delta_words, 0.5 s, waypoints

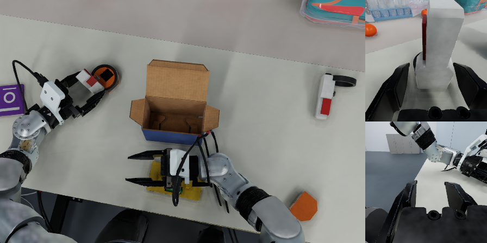R -98 817 110, -100 1 0, 0 1 100, 38. L -202 862 305, 70 18 70, 71 -2 -70, 58. Camera 899, 0 97 25, 100 0 0

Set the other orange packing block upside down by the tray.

R right 69 down 2 near 17 tipnear 6 cw 8 tipright 13 open 12 L left 35 up 8 near 35 tipaway 0 open 1
